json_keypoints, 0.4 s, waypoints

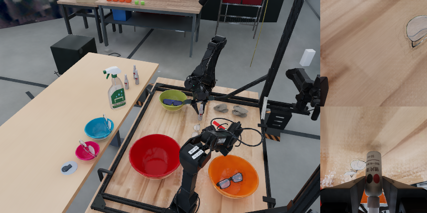R 13 -189 67, -34 61 -72, -88 -48 1, 28. L -34 111 129, 53 -53 -66, -71 -70 -1, 79. Camera -33 887 981, 21 -74 -64, -96 -27 0
{"right": {"points": [53.3, -262.2, 153.1, 33.7, -177.4, 67.1, -8.4, -200.4, 67.4]}, "left": {"points": [-97.7, 174.2, 208.7, -69.8, 76.0, 128.4, 1.1, 145.4, 129.4]}}

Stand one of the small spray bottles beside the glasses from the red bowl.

{"right": {"points": [53.5, -262.1, 142.5, 32.4, -178.2, 56.3, -7.2, -199.9, 56.6]}, "left": {"points": [-97.8, 174.0, 208.6, -70.2, 75.6, 128.3, 1.1, 145.5, 129.3]}}
